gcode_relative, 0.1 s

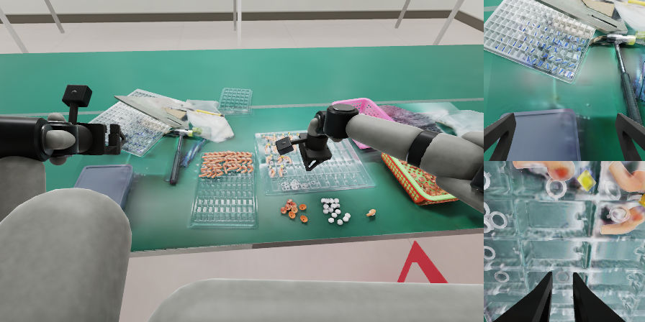R 559 -144 13, -1 0 -100, 99 11 -1, 18. L 500 397 162, 75 1 -66, 0 -100 -1, 89. Base. Camera 67 57 556, 68 0 -73, 2 -100 1

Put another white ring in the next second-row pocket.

T1 G91 G1 X-1.2 Y3.8 Z11.1 A0.6 B-0.5 C0.2 S19.3
T2 G91 G1 X0.0 Y0.0 Z0.0 A0.0 B0.0 C0.0 S88.9
